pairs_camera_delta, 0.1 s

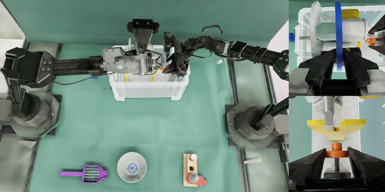R 82 -121 908, -61 33 72, -3 -92 39, 38. L -12 -133 763, -5 -25 97, 100 0 5, 9. Camera 924, 1 -40 -92

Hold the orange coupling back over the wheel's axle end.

R: position x=+6 y=+1 z=+4 rotation rx=-0.4 ry=+0.9 rz=-0.3 grip=-38 | L: position x=-5 y=-12 z=-5 rotation rx=+1.6 ry=+1.1 rz=-1.4 grip=-9
